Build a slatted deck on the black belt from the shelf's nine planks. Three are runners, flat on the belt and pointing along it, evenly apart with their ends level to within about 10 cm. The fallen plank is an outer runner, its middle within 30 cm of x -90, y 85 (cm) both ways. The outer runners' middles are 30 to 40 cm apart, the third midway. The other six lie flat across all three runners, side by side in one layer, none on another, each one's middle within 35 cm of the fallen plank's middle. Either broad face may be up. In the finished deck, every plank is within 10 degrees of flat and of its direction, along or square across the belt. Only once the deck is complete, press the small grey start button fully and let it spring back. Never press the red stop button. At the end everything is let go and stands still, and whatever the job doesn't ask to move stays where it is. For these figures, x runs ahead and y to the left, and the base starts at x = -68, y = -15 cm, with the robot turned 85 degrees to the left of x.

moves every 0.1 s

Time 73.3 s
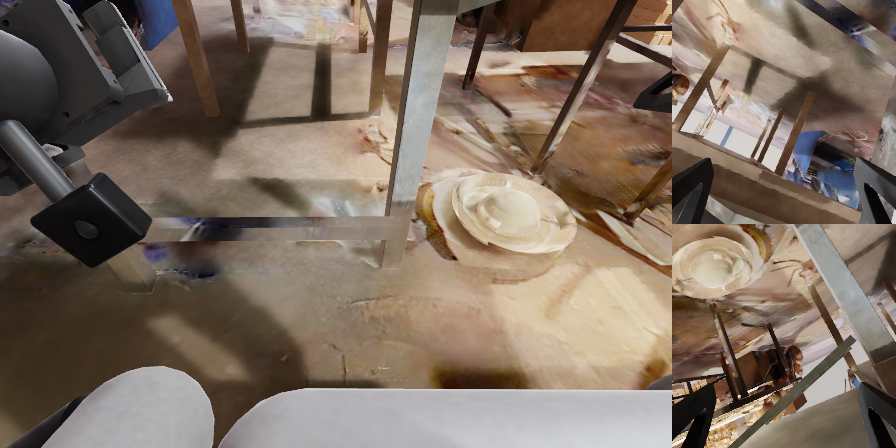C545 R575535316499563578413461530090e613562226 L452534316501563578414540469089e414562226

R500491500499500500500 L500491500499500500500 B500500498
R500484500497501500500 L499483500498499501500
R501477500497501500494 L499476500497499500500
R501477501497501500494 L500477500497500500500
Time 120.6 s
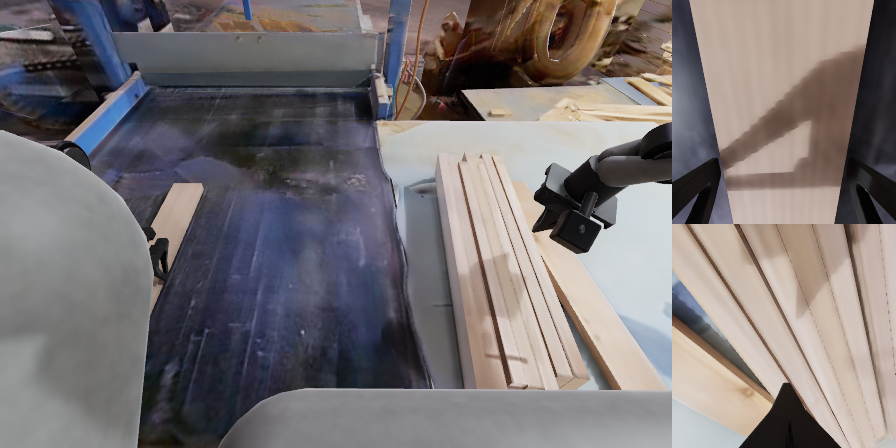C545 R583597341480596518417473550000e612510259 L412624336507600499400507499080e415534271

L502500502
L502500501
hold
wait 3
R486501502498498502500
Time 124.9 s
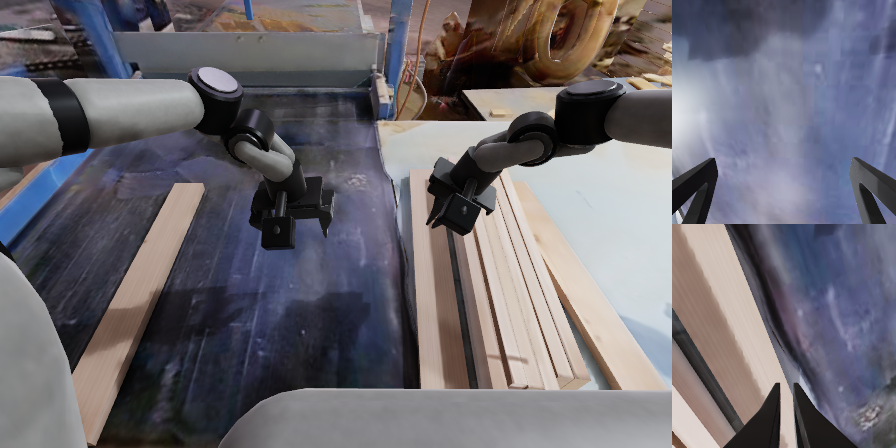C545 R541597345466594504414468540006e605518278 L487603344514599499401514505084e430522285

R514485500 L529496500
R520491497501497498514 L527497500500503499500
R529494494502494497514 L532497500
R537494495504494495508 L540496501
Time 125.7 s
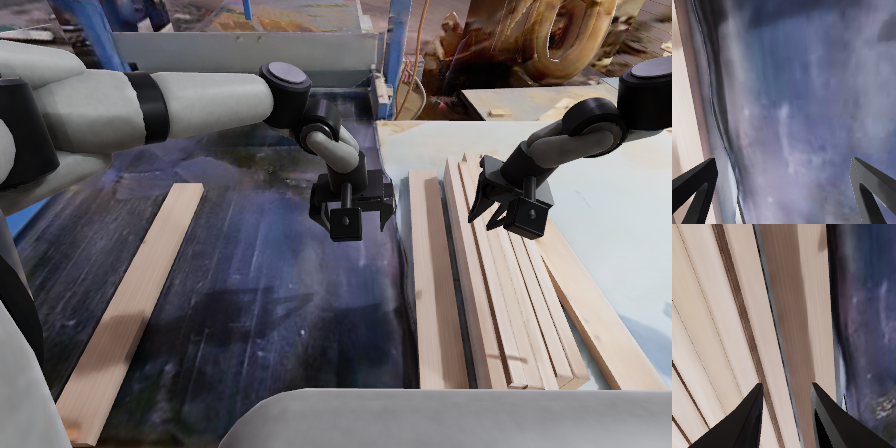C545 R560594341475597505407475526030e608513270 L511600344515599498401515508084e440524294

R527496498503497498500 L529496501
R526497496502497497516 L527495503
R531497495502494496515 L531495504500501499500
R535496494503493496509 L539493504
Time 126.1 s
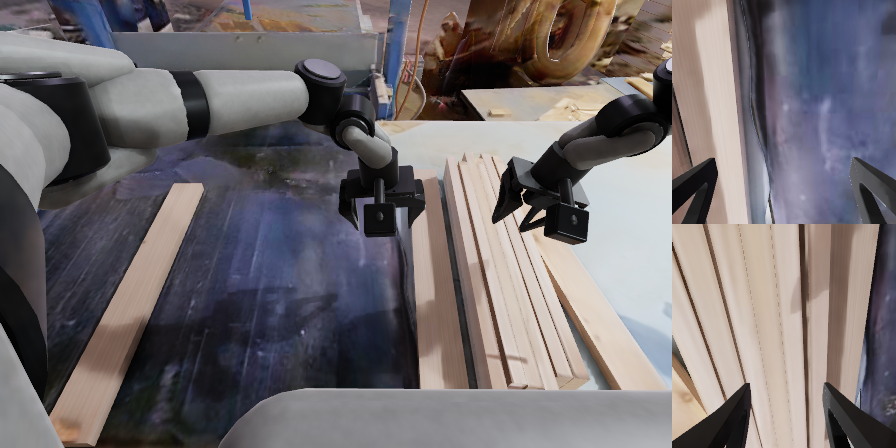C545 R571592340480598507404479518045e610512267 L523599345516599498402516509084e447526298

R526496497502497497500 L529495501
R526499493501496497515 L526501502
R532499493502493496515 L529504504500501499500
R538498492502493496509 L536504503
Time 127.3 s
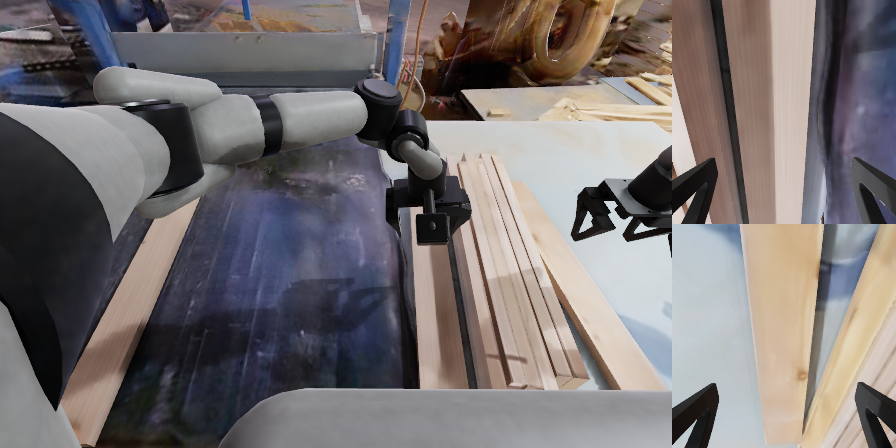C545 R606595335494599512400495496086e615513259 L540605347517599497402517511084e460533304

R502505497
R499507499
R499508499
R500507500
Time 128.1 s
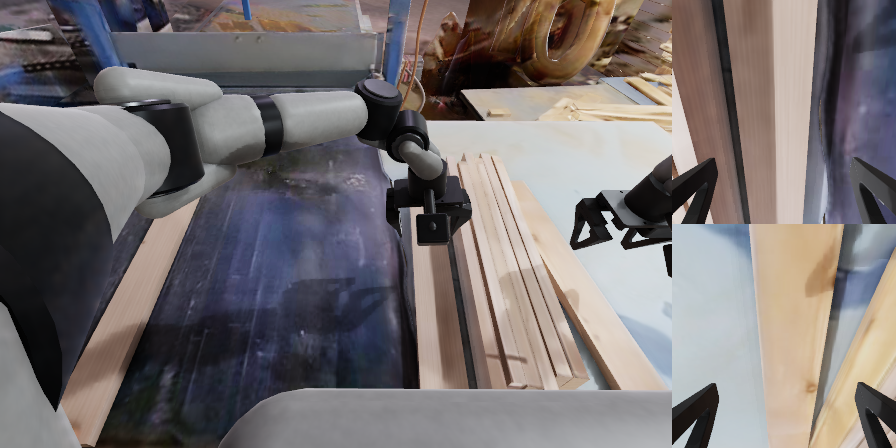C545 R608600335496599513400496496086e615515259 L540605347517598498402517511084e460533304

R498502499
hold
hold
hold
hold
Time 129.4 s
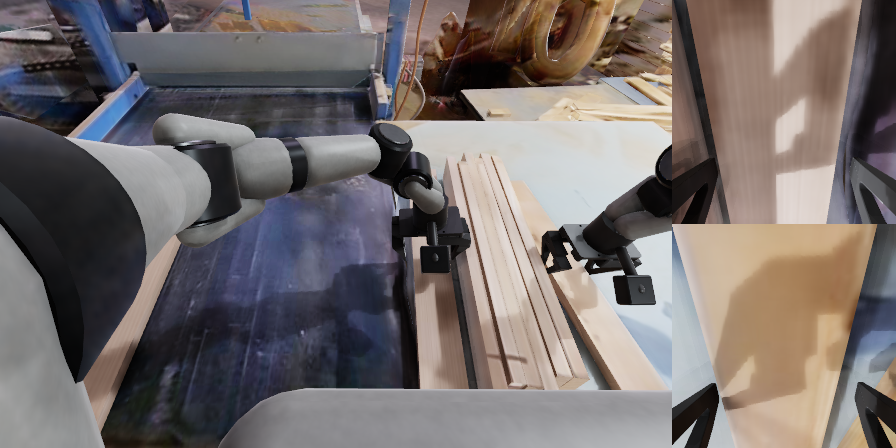C545 R604620337494599511400495495086e615525266 L545622346517599498402517511084e466543304

R503507501 L503505498
R503503501 L501503498
R503500500500501500460 L501501499500500500460
R503500501501501500460 L500501499500500500460
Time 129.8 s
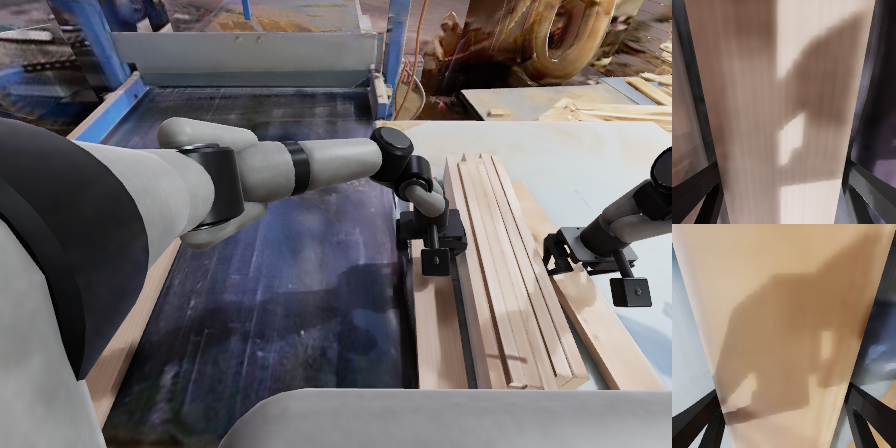C545 R605622337495599511400495495070e615526267 L545623346517599498402517511069e467544304

R502500500500501500460 L500500499500500500460
R501499501501500500460 L500500499500500500460
R502499500500500500460 L500500499500500500460
R501500500500500500460 L499501500500500500460
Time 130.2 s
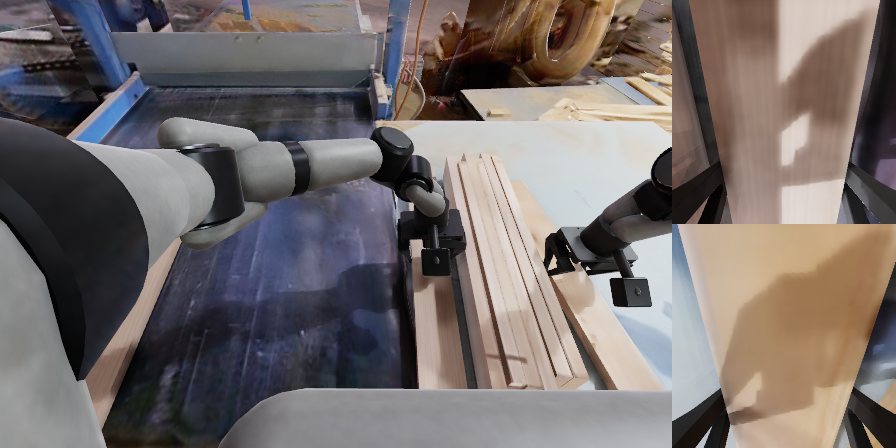C545 R605622337494599512400495495067e615525266 L545623346517599498402517511067e467543304

R500484500 L496488500
R501467500 L493475500
R500447501 L484462502500500503490
R502435505 L476455508502500506490
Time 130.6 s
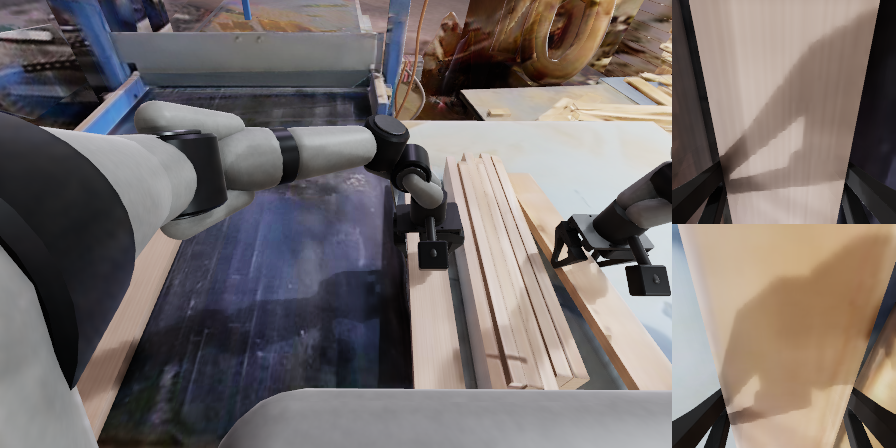C545 R604611336493599510400494496067e615520264 L541616345514599497402514511067e463539304

R501443505 L475462509503500506490
R501455503 L479472506502500506490
R499477500 L489484503501501503490
R499489500 L498490501
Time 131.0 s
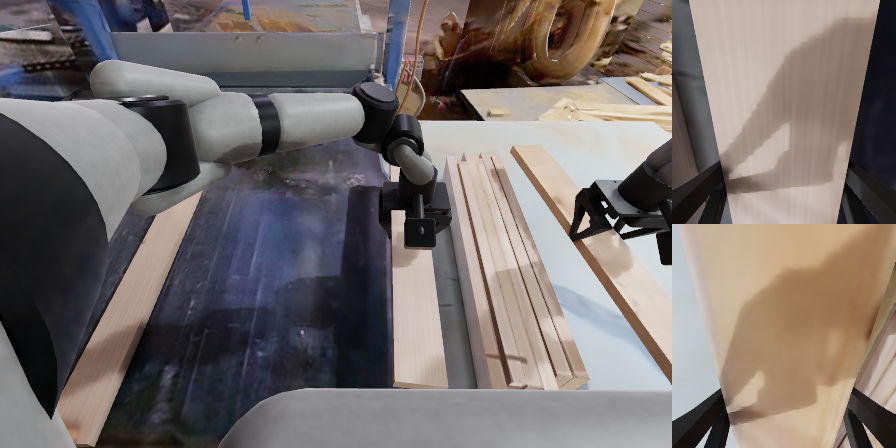C545 R605597337494599511400494496067e614514262 L533608347506600499401506510067e460532303

R499495500 L501494499
R498496499 L501494499
R498496499 L501495500
R499496499 L501495500
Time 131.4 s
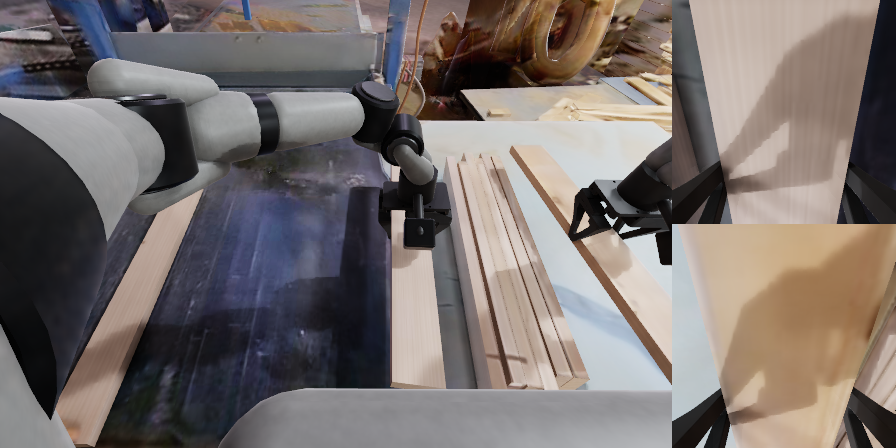C545 R605597337494599511400494496067e614514262 L533608347506600499401506511067e460532303

R500496500 L501496500
R500497500 L501497500
R500497501 L501498501
L501498501
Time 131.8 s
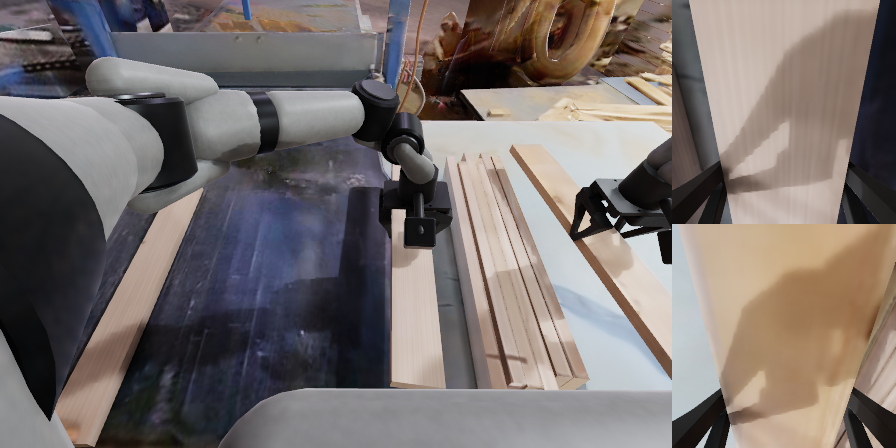C545 R605597337494599511400495496067e614514261 L533607347507600499401507512067e459532303

hold
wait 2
L487501499500499500490
L473502497
L461505496500498501490
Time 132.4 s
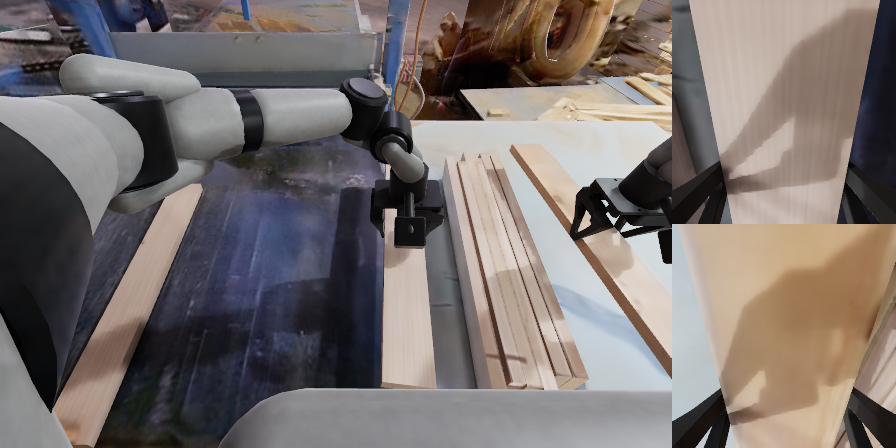C545 R605596337494599511400495496067e614514261 L528607346508600499401508511067e455531302

L458507496
L460506495500498501490
L473504496
L472503497
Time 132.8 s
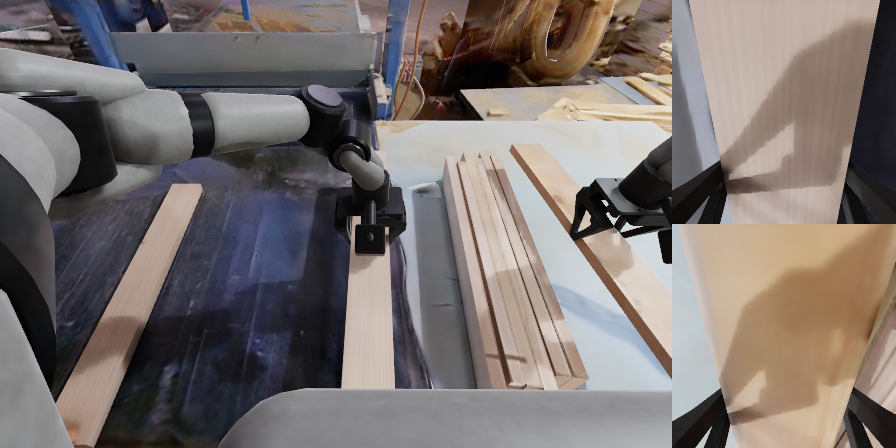C545 R605596337494599511400495495067e614514261 L515609345507600499401507508067e445528297

L468504496500499500490
L461505494
L469506497
R491500500 L471505496500499501490
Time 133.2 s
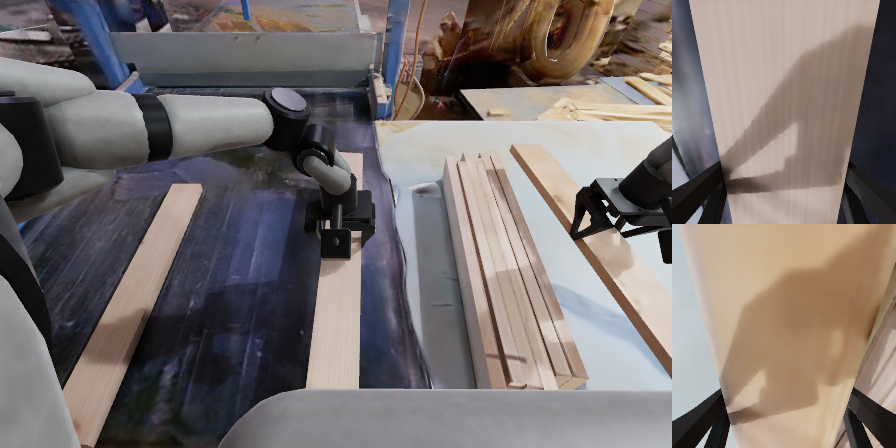C545 R604596337494599511400495496067e614514261 L502610344507600499400507506067e438526293

R482500500 L469505494500499500490
R476500500 L462506493
R483501502 L469506496
R476501502 L472506494499498501490
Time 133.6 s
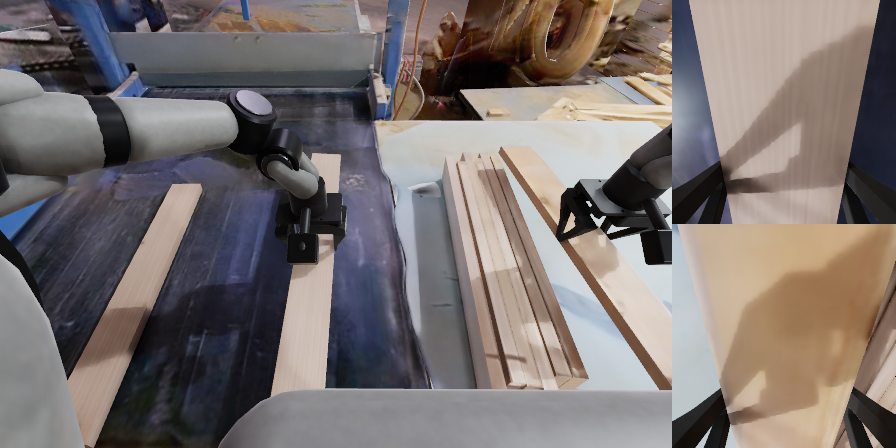C545 R598596336495599510400495496067e613513262 L491611343507600500400507505067e433525288

R469500502 L470506492
R460500501 L462507492499499500490
R472501502 L469507495
R474500503501501500490 L472505495500498500490
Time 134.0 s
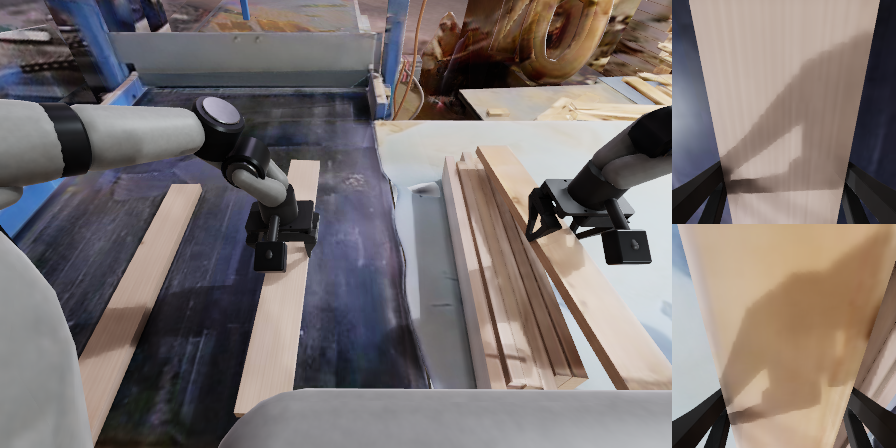C545 R585596336494599511400495496067e612512263 L479613340507600499400507503067e428524284

R468501502 L468505495
R462501500 L461505494500498500490
R471500501 L470505496
R473500502 L472504496
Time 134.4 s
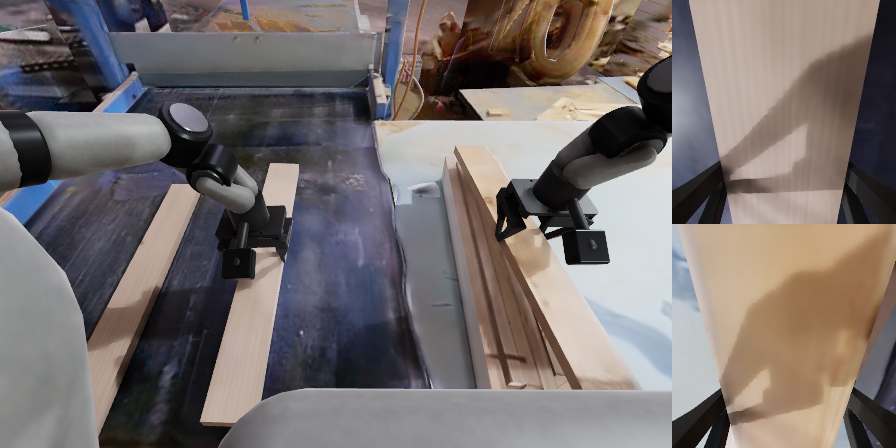C545 R573596337494599511400495496067e610512266 L468614338508600500400508502067e424523279

R468501502 L468505496500498500490
R461501500 L460506495
R469501499 L470506495
R472500501 L478510497
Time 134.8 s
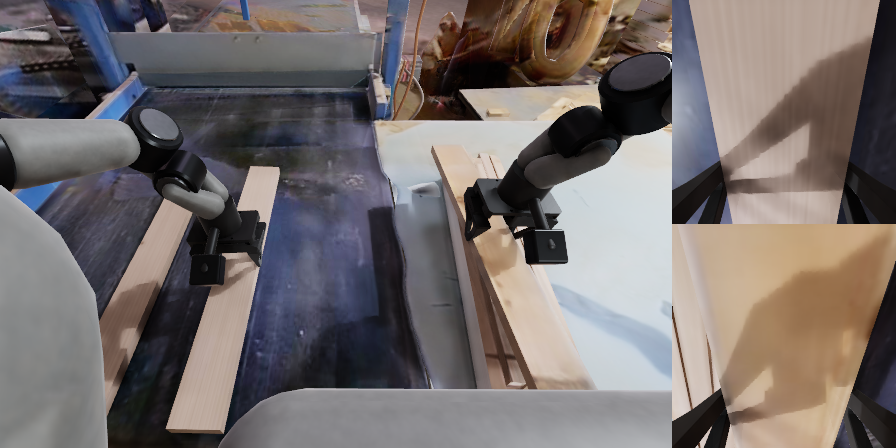C545 R561596337494599511400495496067e608512270 L457616337508600500400508501067e421523276

R469501501 L484515498
R462502500500501500490 L482519497499498501490
R469501498 L485515496
R473501499 L492512498
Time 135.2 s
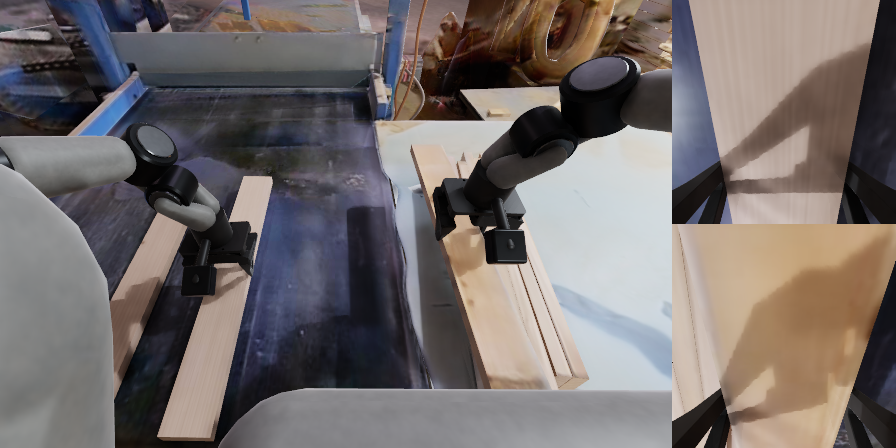C545 R549596337494599511400494497067e605513274 L453621336507600499400507500067e421526276

R469502500 L496511501
R462502500 L497513501
R469501497 L498511500
R472504498 L500506500500500500515
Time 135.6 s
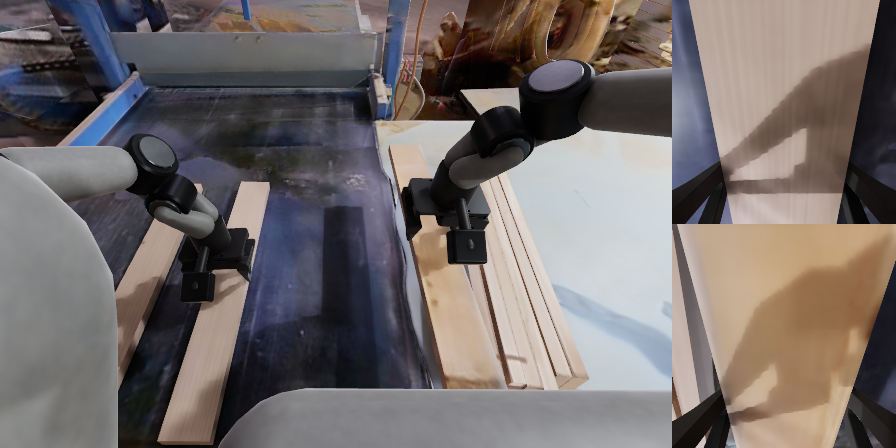C545 R537597337494599511400494497067e601514280 L452625336507600499400507500067e421527276

R469508500 L500502501501500500515
R462510499500501499490 L499501502501500500514
R472508497 L499502500
R476512498 L499502499
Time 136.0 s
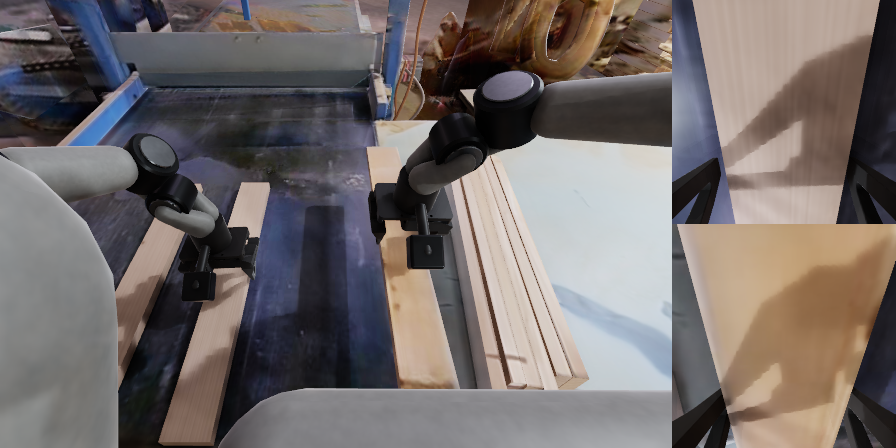C545 R525599337495599512400495497067e596517286 L452625336507600500400507500080e421527276

R473516500 L498502499
R465520499 L498502499
R475516498
R478516500 L500493499
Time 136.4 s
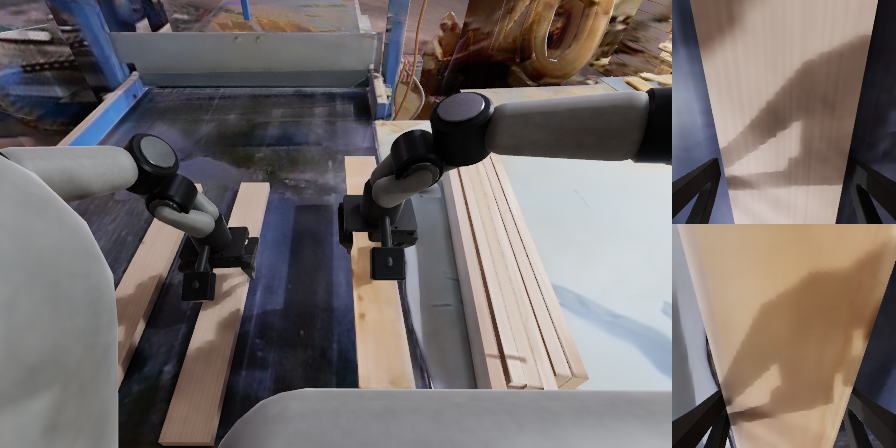C545 R514604335494599511400494497067e590523292 L452624337507600500400507500080e421527276

R475519501500502498490 L500484500
R470522502 L500478500
R475516497 L499484499
R477517498 L493483497
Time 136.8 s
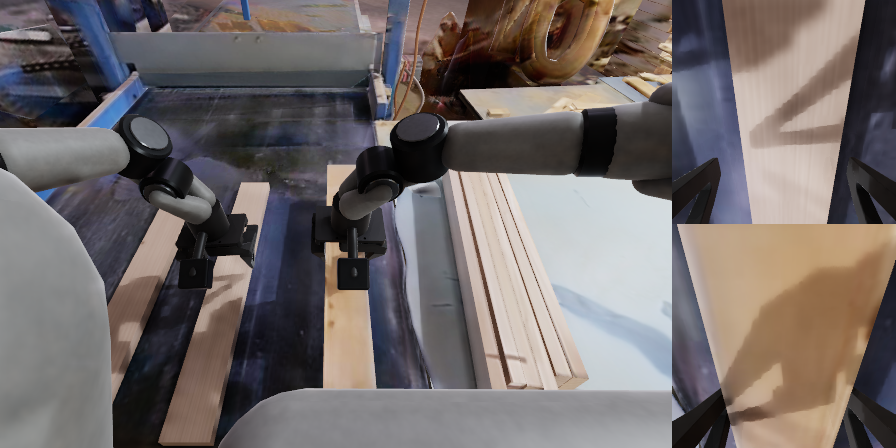C545 R503610335495599511400495498067e583528297 L452618338508600501400508500080e420523275

R475520501 L487478496
R470522503 L484472498
R476515497 L490480499
R485517497 L487483500
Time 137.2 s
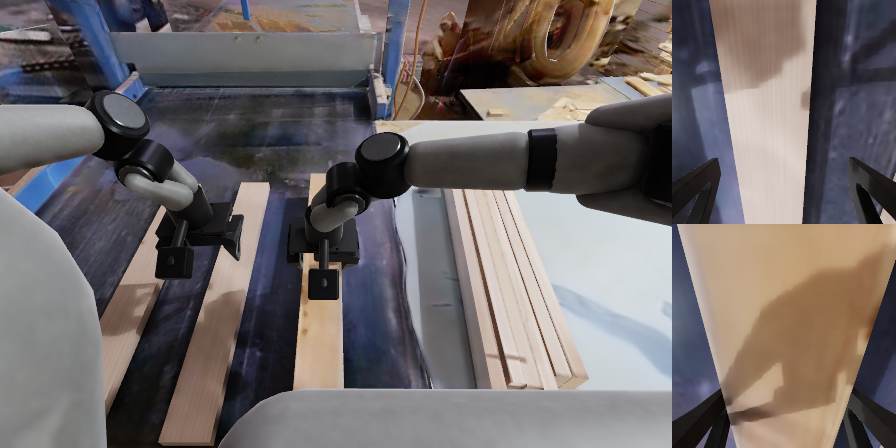C545 R494616335495599511400495497067e576534300 L447610337507600500400507500080e420519272

R492519500 L483485499
R495520502 L480485499
R494516500 L481487501
R492512498 L485490500
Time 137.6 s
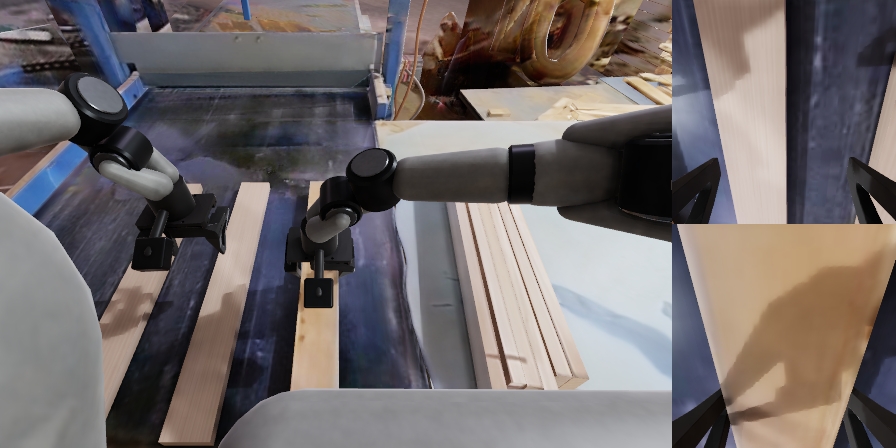C545 R493622336497599511400497498067e573538301 L442606336507600500400507501080e419518270

R495510500 L488492500
R497509501 L489493499
R498509501 L490493500
R498509501 L491494500
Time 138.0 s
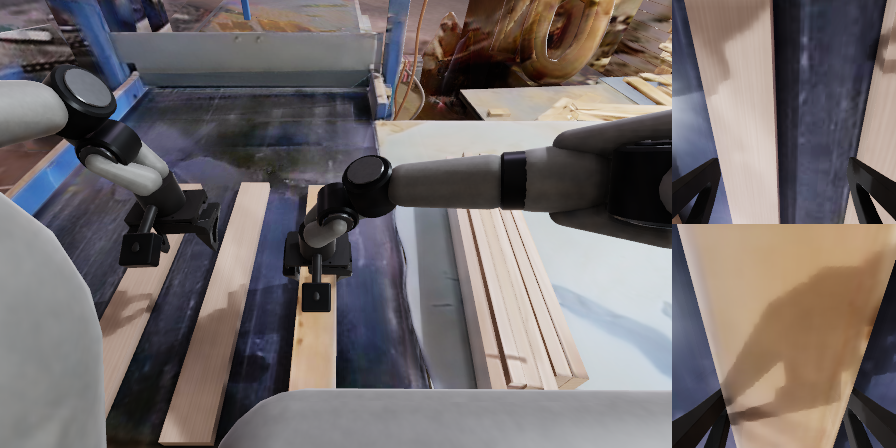C545 R492624336497599511400497498067e572540301 L439604336507600500400507501080e418517269

R499509500 L491494500
R499509500 L490494499
R499507500 L491494500
R498505500501501500516 L494496500
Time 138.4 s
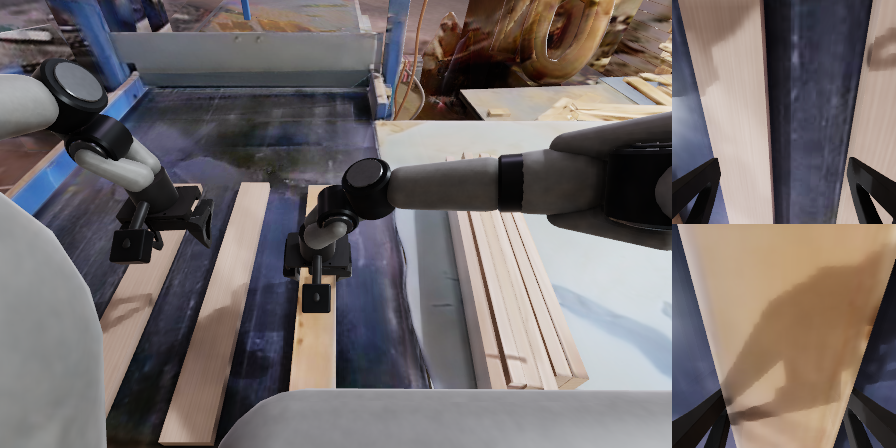C545 R492625337497599512400497499067e571540302 L437602337507600500400507501080e418516269

R499505499500501500516 L496498499
R499504499500500500515 L497498499
R500504499 L497498499
R500505499 L498499500
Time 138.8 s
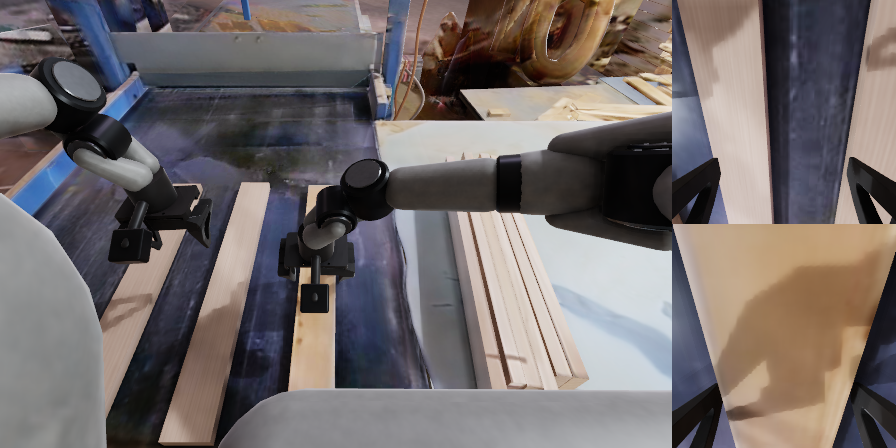C545 R492626337497599512400497499081e571541302 L437602336507600500400507500080e418516269

R500503499 L498499500
R500502498 L498499500
R500502498
R500502499
R500502498
R501502499
R501502499
R501502499
R501502499
R501502499
R501502499
R501502499
R501502499
R501502499
R501502499
R501487499
R501472499
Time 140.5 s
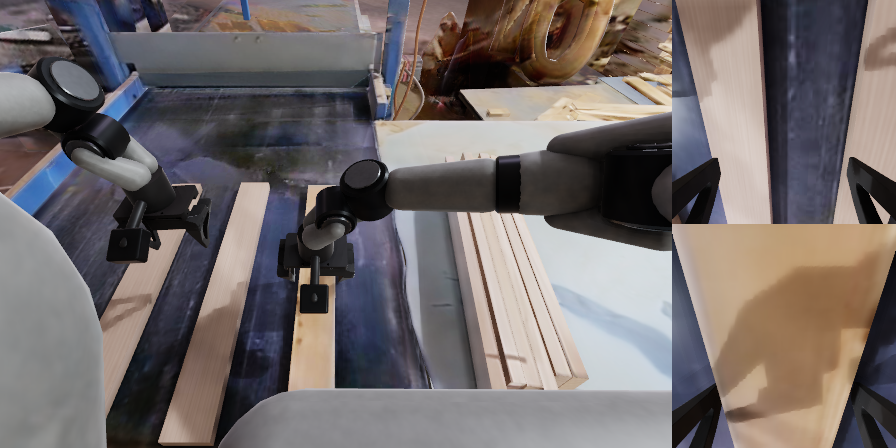C545 R491625336496599511400497499082e572540301 L436602336507600500400507500080e418516269

R500473499
R512474505501503501490
R525476503499505502490
R531476504499506503495
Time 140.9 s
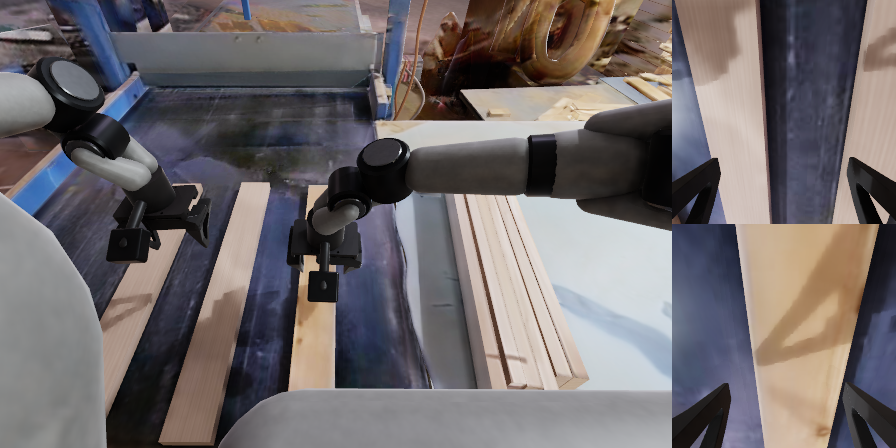C545 R497616336495599510400494502071e578534299 L436602336507600500400507500080e418516269

R533479507500506504487
R534484504499506505487
R538488503498506505494
R524490503499504503500
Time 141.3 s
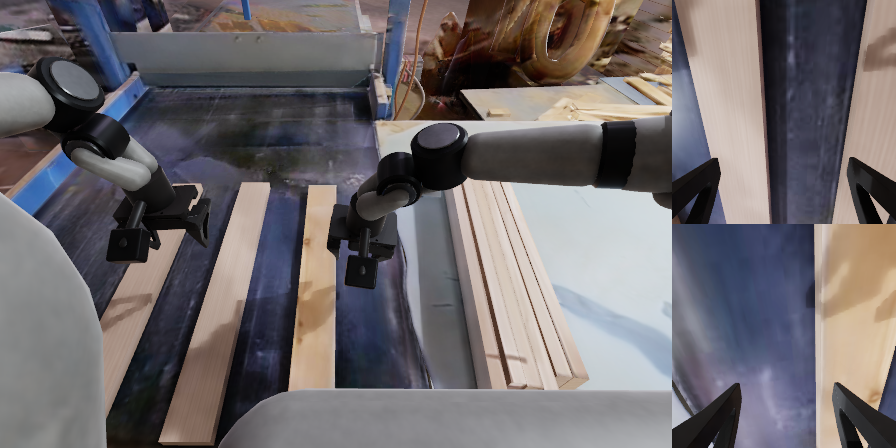C545 R510612338490599509401489511058e589529294 L436602336507600500400507500080e418516269

R523489503499504504488
R525488502499504506487
R536487504499506506493
R526491504499505502500
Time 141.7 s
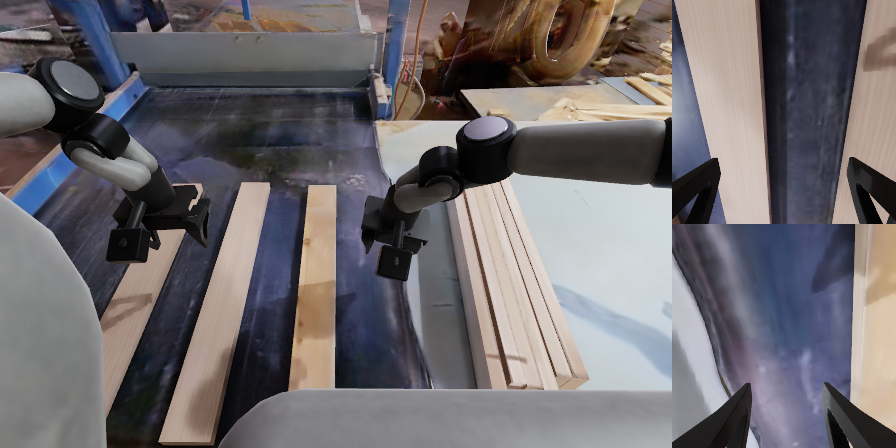C545 R522610339484598508403483518044e597526288 L436602336507600500400507500080e418516269

R522489501499504503488
R524487501498504505487
R536486504498506506493
R524490504499504503500
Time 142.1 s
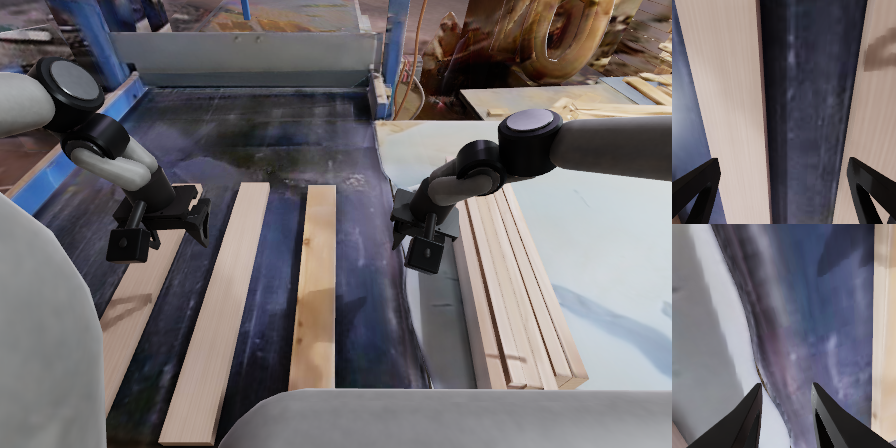C545 R531607339479597506406478524031e602523282 L436602336507600500400507500080e418516269

R525491504499504503488
R528489503498505505488
R538487506498507505493
R528491506499505502500
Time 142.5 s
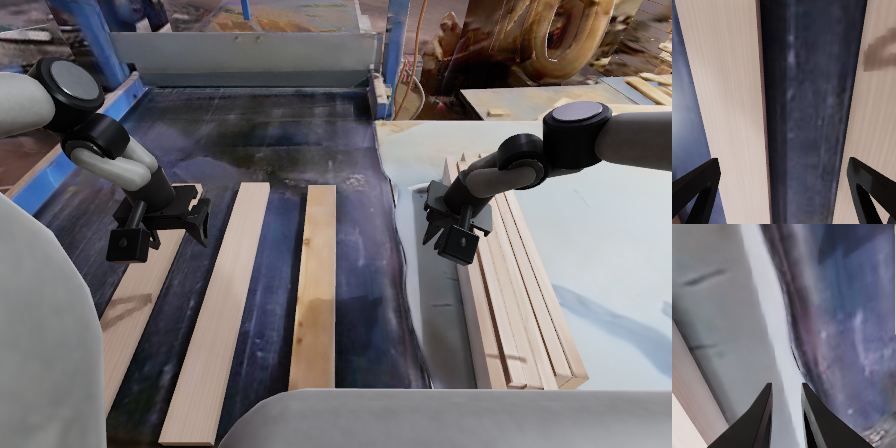C545 R542604340474596505409474531018e606520276 L436602336507600500400507500080e418516269

R524491504499504503490
R526490502498505505490
R537489505497507505500
R533502505497506504496 Le503495502
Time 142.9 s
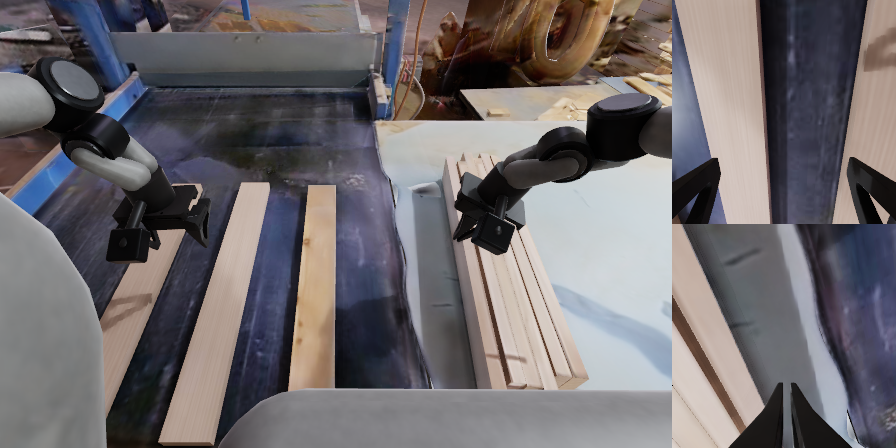C545 R553602341469595504412470538003e609519273 L436602336507600500400507500080e418516269

R521514503498505504500 Le503495502
R508514500499502502500
R502508499 L503499502
R500504499 L514499501
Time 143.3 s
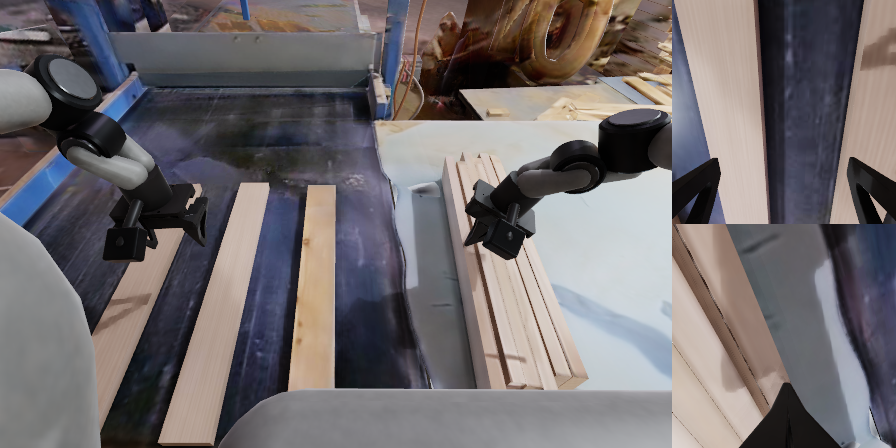C545 R557606342466594504415468541000e610521272 L436601337507600500400507499080e419515269

R500505499 L525499501500501499500
R498506497 L534498502
R495507495 L539497502500502499500
R494508494 L540497502499502499500
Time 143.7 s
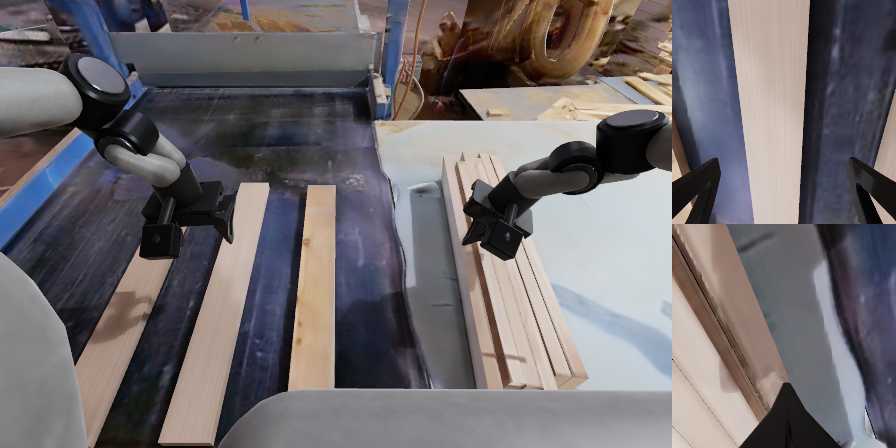C545 R556606342465594506415466540000e609521272 L448601338509600500400509500080e421514271

R491508494 L540497502499502499500
R487508494 L539497502500502499500
R484508493 L539497501500503499500
R491507493497500498500 L524498500
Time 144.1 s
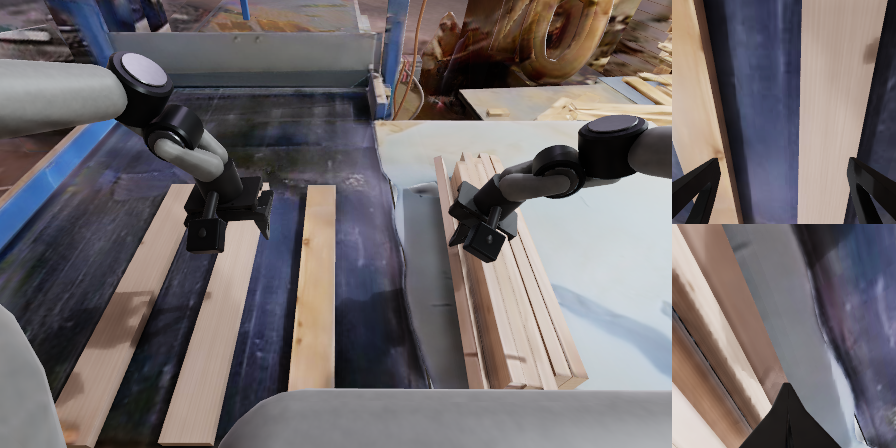C545 R550607342465594506415466540000e609522274 L463600339510599500401510502080e424514275

R493499495497500498500 L525499500
R491491500 L530499500500501499500
R488485503 L541498500
R491487503 L527498499
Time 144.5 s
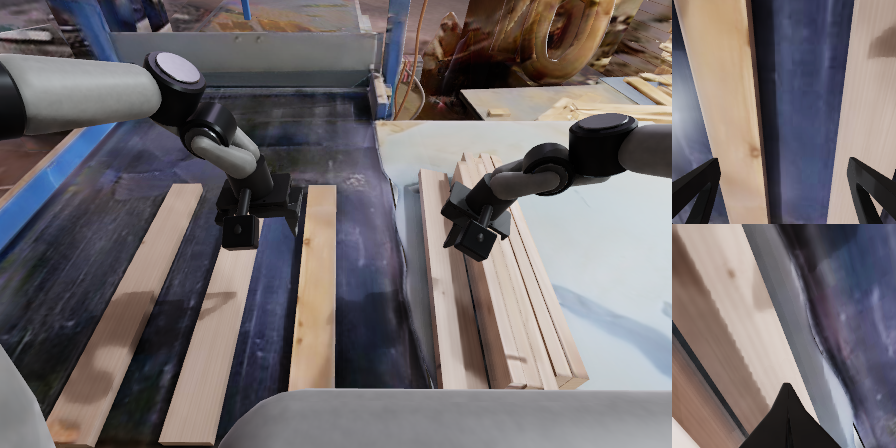C545 R547606341466594503415468542000e608522275 L475599340512599500401512503080e427514279

R491484503 L525499499499502500500
R491480503 L529499500
R488474505 L538499501500502499500
R491481504 L525499500
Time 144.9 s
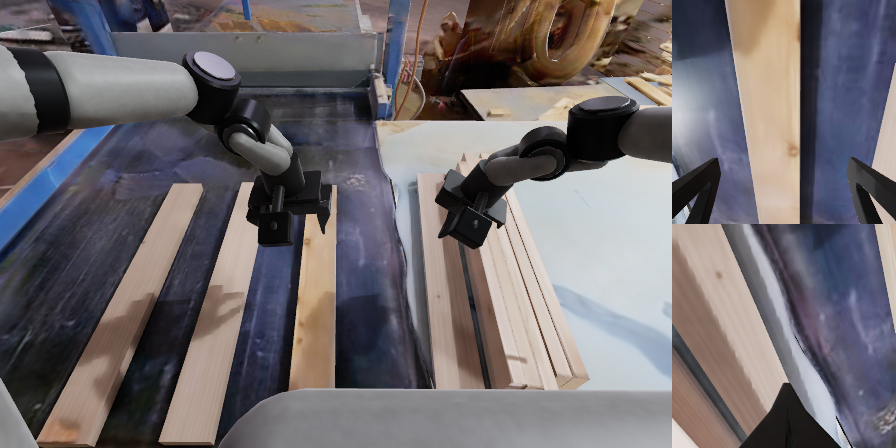C545 R544601342466594503415468542000e607519275 L486599341513599500401513504080e431515283

R503484502 L524499499
R512483500 L530499500499501500500
R517479500 L539499500499503499500
R513483502 L525499499
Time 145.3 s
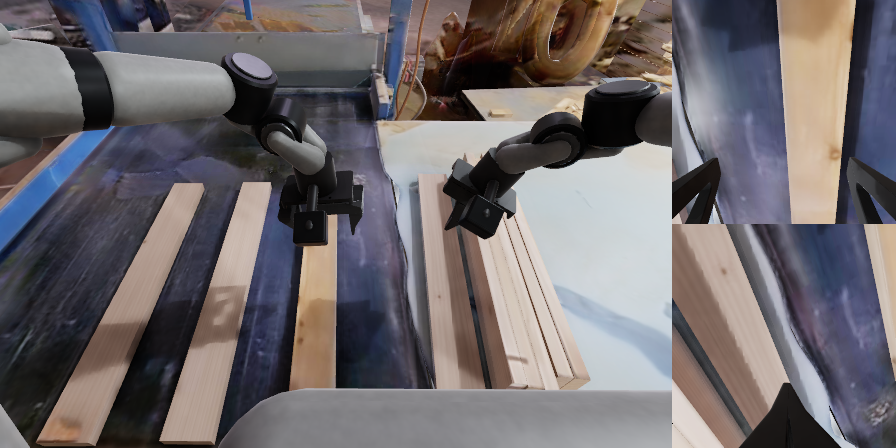C545 R547596342466594503415468541000e608517273 L498598340514599498401514507080e435516287

R519490501502501498500 L522500501500501500505
R529495498502502497500 L527499503500500500505
R537495498503503497500 L537498503
R523495499502502498500 L526498501
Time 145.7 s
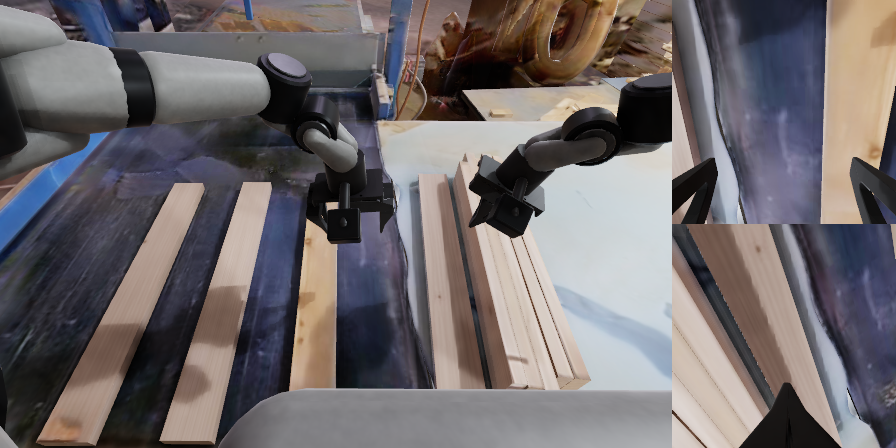C545 R557594342469595506415469543000e610515268 L510598341515599498401515508084e440518292

R523497499502502498500 L524499501500501500500
R528498498502502497500 L528499503
R535499497503503497500 L537498504500501499500
R525499499502502498500 L525499500
